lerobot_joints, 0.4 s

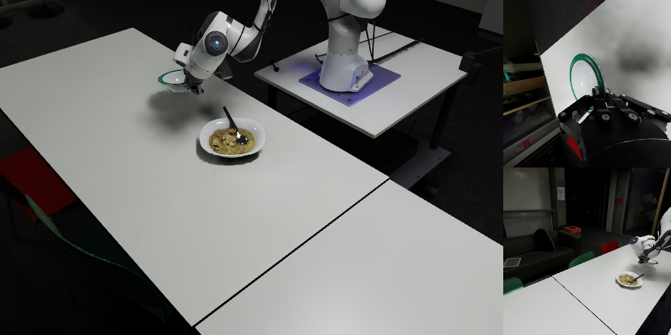R joints -1 25 -15 -123 -57 134 43, 504 -272 115, -13 -68 -72, 14 71 -69, 13. Camera 1289 896 909, -52 -56 -65, -73 68 0
{"j1.pos": -0.8, "j2.pos": 25.1, "j3.pos": -14.9, "j4.pos": -122.7, "j5.pos": -56.6, "j6.pos": 133.7, "j7.pos": 42.7, "grip.pos": 15}

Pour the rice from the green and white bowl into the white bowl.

{"j1.pos": -0.7, "j2.pos": 38.1, "j3.pos": -18.3, "j4.pos": -112.5, "j5.pos": -59.3, "j6.pos": 130.9, "j7.pos": 47.8, "grip.pos": 0}
